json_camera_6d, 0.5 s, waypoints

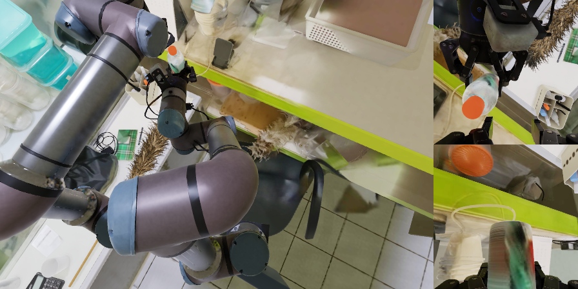R -143 -292 810, -4 -79 61, -99 9 5, 56. L -206 -328 721, 7 13 99, -98 19 5, 51. Camera 1077, -7 -29 -95
{"right": {"position": [-0.143, -0.292, 0.810], "rotation": [0.095, 0.603, 0.792, -0.995, 0.092, 0.050], "gripper": 0.056}, "left": {"position": [-0.206, -0.328, 0.721], "rotation": [0.179, 0.974, -0.138, -0.981, 0.187, 0.047], "gripper": 0.051}}

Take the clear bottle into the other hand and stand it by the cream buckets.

{"right": {"position": [-0.093, -0.415, 0.858], "rotation": [0.055, 0.604, 0.795, -0.996, -0.021, 0.085], "gripper": 0.017}, "left": {"position": [-0.308, -0.374, 0.802], "rotation": [0.747, 0.641, -0.178, -0.663, 0.737, -0.128], "gripper": 0.025}}
